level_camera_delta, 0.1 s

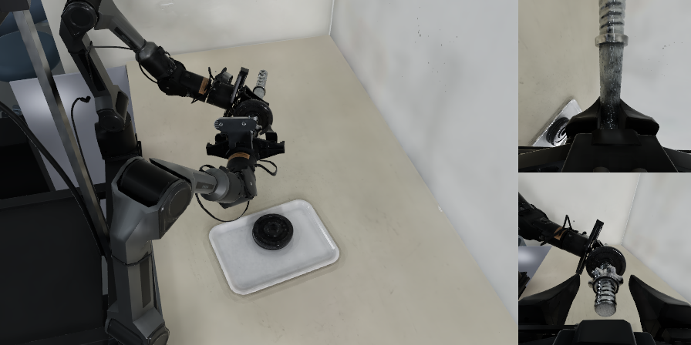R -23 776 857, 10 23 97, 99 -10 -7, 83. L 4 804 969, 94 32 -13, 34 -93 17, 22. Camera 994, 0 73 69, 100 0 0

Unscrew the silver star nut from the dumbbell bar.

R502498500507515568501 L500500500500500500478
